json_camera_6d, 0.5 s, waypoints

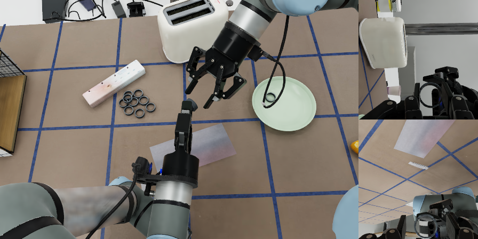R 44 -50 637, -51 79 34, 72 61 -34, 54. L 17 -23 629, 11 -90 42, -6 -43 -90, 31. Camera 813, -6 -42 -90
{"right": {"position": [0.044, -0.050, 0.637], "rotation": [0.475, -0.075, 0.877, 0.717, 0.610, -0.336], "gripper": 0.054}, "left": {"position": [0.017, -0.023, 0.629], "rotation": [-0.993, -0.073, 0.098, -0.057, -0.427, -0.902], "gripper": 0.031}}

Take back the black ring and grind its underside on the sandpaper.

{"right": {"position": [0.035, -0.039, 0.637], "rotation": [0.478, -0.079, 0.875, 0.711, 0.619, -0.333], "gripper": 0.050}, "left": {"position": [0.018, -0.023, 0.629], "rotation": [-0.992, -0.075, 0.098, -0.056, -0.428, -0.902], "gripper": 0.000}}
